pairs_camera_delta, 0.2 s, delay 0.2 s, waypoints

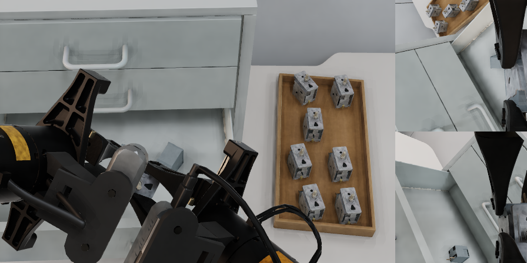R -43 50 556, -64 -45 63, 44 -88 -18, 26. L -85 27 565, 43 2 90, -45 87 19, 19. Camera 765, 1 -60 -80

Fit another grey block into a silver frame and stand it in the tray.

R: position x=-1 y=+2 z=+2 rotation rx=-0.9 ry=+0.8 rz=+0.2 grip=-26 | L: position x=+0 y=+3 z=+1 rotation rx=-0.6 ry=-0.4 rz=+0.3 grip=-19
